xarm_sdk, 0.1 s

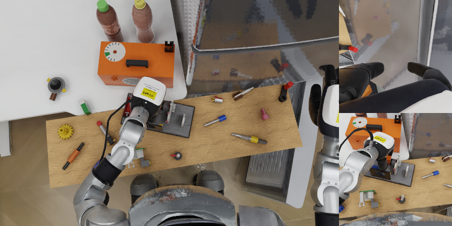R 318 -361 281, 80 -5 -60, 60 0 80, 40, tips -19 94 191, -20 149 198, -18 100 111, -38 101 107, -57 106 101. L 331 51 44, 1 -19 -98, 95 -32 7, 33, tips 10 98 191, 12 147 196, 12 102 112, 31 108 109, 49 113 101. Camera 117 22 891, 21 -1 -98, -5 -100 0
right.set_servo_cartesian([317.5, -361.4, 281.0, 126.9, 1.8, 88.0])
right.set_gripper_position(332)
right.move_thumb(-18.5, 94.1, 190.8)
right.move_index(-19.5, 148.5, 197.9)
right.move_middle(-18.2, 100.4, 110.7)
right.move_ring(-37.6, 101.3, 107.5)
right.move_little(-56.8, 105.6, 101.3)
left.set_servo_cartesian([330.5, 50.6, 43.7, 175.7, 10.3, 70.8])
left.set_gripper_position(269)
left.move_thumb(10.0, 98.2, 190.8)
left.move_index(11.7, 146.6, 196.4)
left.move_middle(12.3, 102.3, 112.3)
left.move_ring(31.4, 108.0, 109.2)
left.move_little(49.5, 113.3, 101.2)

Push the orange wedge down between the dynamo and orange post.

right.set_servo_cartesian([317.5, -361.2, 281.0, 126.9, 1.8, 88.0])
right.set_gripper_position(325)
right.move_thumb(-18.5, 93.3, 191.2)
right.move_index(-19.5, 148.7, 198.0)
right.move_middle(-18.3, 100.3, 110.8)
right.move_little(-56.8, 105.6, 101.4)
left.set_servo_cartesian([332.6, 49.4, 47.0, 174.9, 10.6, 70.7])
left.set_gripper_position(328)
left.move_thumb(10.0, 98.1, 190.8)
left.move_index(11.7, 146.3, 196.3)
